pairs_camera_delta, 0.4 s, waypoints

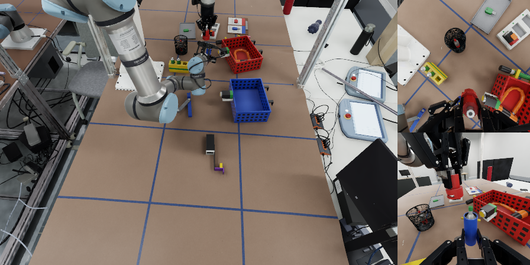R 54 -464 1428, 24 -44 87, 95 29 -12, 29. L 44 -588 1385, -2 60 80, 80 -47 37, 31. Camera 1014, 1 -58 -82

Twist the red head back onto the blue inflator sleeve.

R: position x=-5 y=-11 z=+13 rotation rx=-1.8 ry=+1.5 rz=-5.1 grip=-29 | L: position x=+9 y=+6 z=-33 rotation rx=-9.3 ry=+10.9 rz=+15.7 grip=-31
